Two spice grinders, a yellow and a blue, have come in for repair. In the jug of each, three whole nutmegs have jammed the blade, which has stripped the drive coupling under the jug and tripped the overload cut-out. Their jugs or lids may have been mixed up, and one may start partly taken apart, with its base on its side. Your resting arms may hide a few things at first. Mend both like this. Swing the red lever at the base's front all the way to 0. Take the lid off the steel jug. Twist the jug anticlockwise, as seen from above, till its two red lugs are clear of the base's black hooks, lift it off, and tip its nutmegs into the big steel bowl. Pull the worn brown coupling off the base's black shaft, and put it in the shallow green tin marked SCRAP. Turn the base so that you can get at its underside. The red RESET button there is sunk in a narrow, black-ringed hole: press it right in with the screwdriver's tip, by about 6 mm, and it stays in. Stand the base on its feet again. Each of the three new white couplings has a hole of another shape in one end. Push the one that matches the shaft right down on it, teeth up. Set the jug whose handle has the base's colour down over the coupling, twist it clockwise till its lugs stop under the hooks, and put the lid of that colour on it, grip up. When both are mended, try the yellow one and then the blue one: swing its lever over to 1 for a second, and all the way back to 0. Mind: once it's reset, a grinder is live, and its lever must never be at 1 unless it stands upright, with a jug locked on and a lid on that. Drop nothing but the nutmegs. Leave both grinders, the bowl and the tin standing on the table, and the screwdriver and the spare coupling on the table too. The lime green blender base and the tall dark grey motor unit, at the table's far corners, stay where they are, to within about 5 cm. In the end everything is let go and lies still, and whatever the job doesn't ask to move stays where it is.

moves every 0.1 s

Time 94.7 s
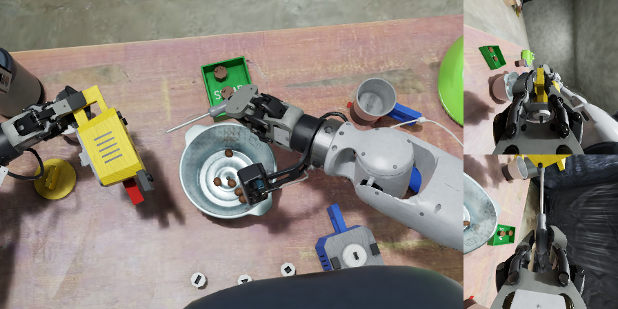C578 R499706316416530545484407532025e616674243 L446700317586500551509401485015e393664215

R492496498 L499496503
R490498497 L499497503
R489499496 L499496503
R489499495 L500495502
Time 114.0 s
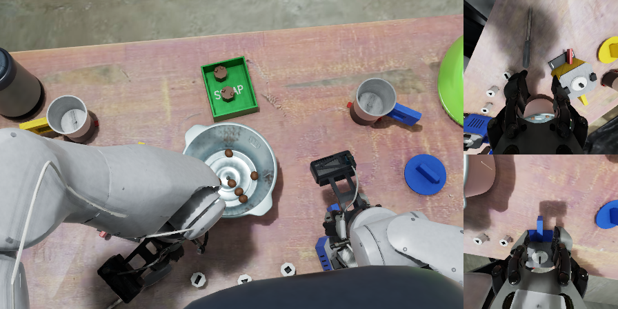C578 R549750278490595529595500532045e626671230 L464745263468592478431493572044e448617268

Re498506492 L501516482493507504500
Re498508491 L503518478492507504500
R498501497 L501515485494505504500
R498501498 L502512488495505503500
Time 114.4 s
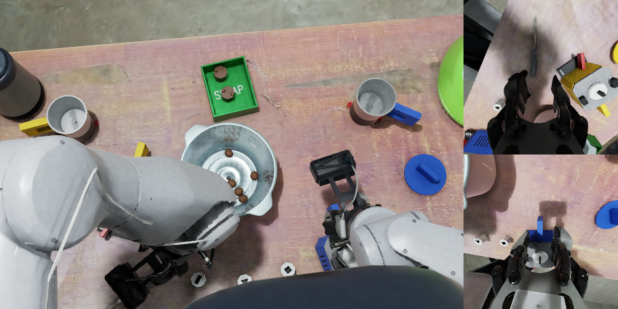C578 R549749278490595529595500532045e626673228 L465752256461588473437497578044e454624268

L501510491496504502500
L501508492497503501500
Re498505492 L500507494497502501500
Re498507491 L500505494497502502500
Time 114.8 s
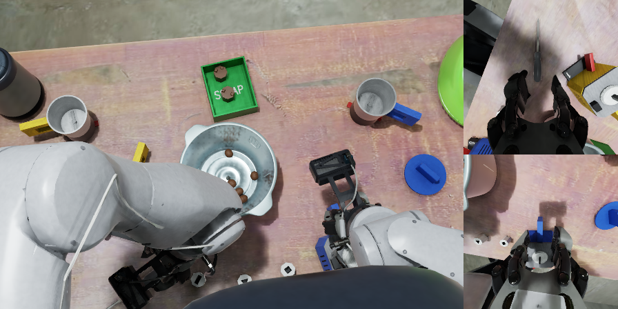C578 R549749278490595529595500532045e625674228 L465755254459587471440499580044e456628268

R499501497 L500505495498502502500e499511500
R500501498 L501505495498502501500e497512500
L502506494497501500500
L502503496
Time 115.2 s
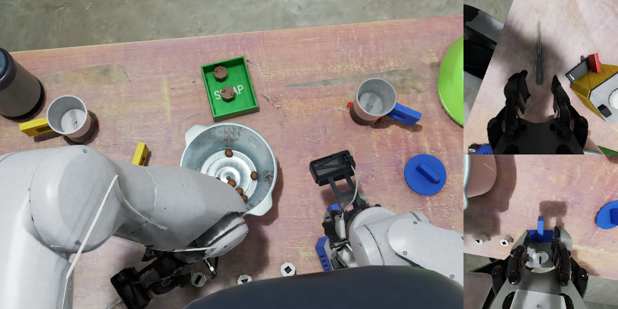C578 R549749278490595529595500532045e625675226 L465757252457585469442501582044e456632268

Re499503495 L501501498
Re499503495
R498501498
R498500499
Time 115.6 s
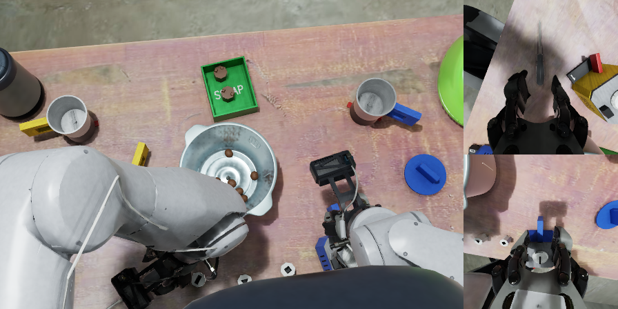C578 R549750278490595529595500532045e625676225 L465757252457585469443501582044e456633268

hold
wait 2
R499509501 L497509497
R498516502 L495516496501501500500
R499516500 L494515495
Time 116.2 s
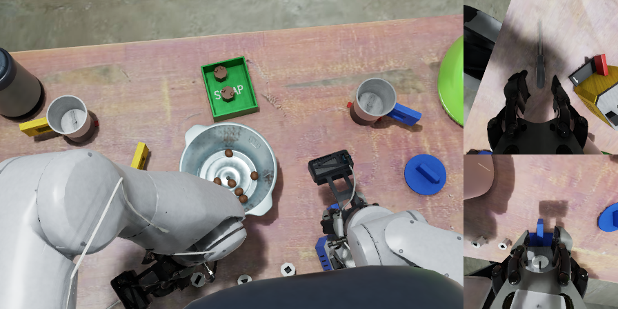C578 R548753279490595529595500532045e623677225 L464761251457585469443501582044e457635267

R499513499 L495513496
R499512500e493510491 L496512498
R499511500e493510490 L496511498
R498508499 L498507499e493509499
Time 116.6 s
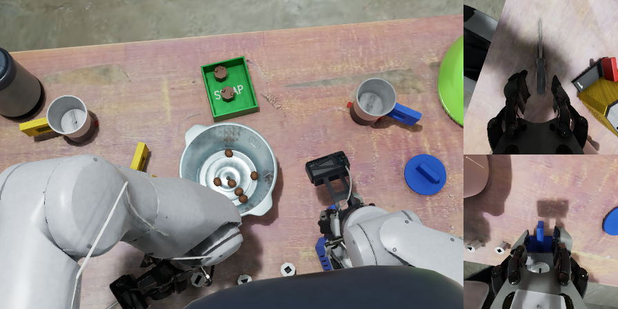C578 R548757279490595529595500532045e621680223 L463765250456585470444500583044e457639267

R499506500 L498506500e493509499
R499506501 L499506499
R500507501 L499506499
R500507500 L498507499
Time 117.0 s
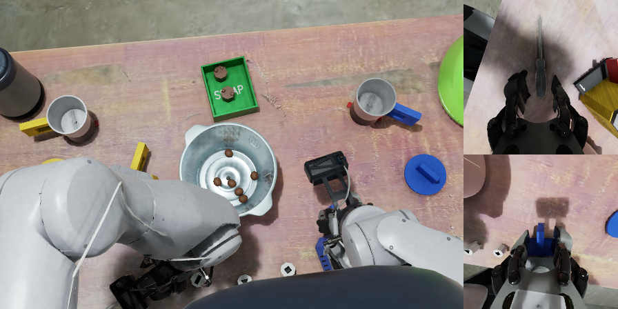C578 R548759280490595529595500532045e620681222 L463767249457585470443501582044e455642266

R500506500e495507492 L498507499
R499503499500499500460e496506492 L498504500500500500460
R499502498499500501460 L499501500500500500460
R500501499499500501467 L499500501500500500469
